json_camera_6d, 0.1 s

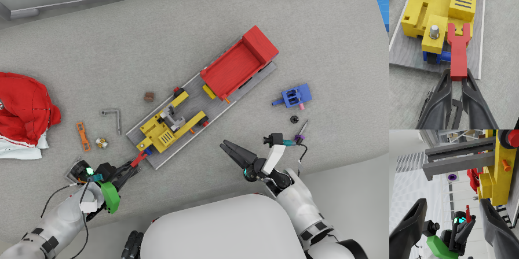R 76 35 940, -81 -58 5, -10 23 97, 40. L -142 84 937, 65 -53 55, 73 65 -23, 9. Camera 1023, 1 -9 -100
{"right": {"position": [0.076, 0.035, 0.940], "rotation": [0.574, -0.782, 0.244, -0.103, 0.226, 0.969], "gripper": 0.040}, "left": {"position": [-0.142, 0.084, 0.937], "rotation": [0.235, -0.546, -0.804, 0.725, 0.649, -0.228], "gripper": 0.009}}

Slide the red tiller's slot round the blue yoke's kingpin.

{"right": {"position": [0.076, 0.035, 0.940], "rotation": [0.574, -0.782, 0.244, -0.103, 0.227, 0.968], "gripper": 0.041}, "left": {"position": [-0.167, 0.078, 0.951], "rotation": [0.420, -0.459, -0.783, 0.666, 0.742, -0.078], "gripper": 0.000}}
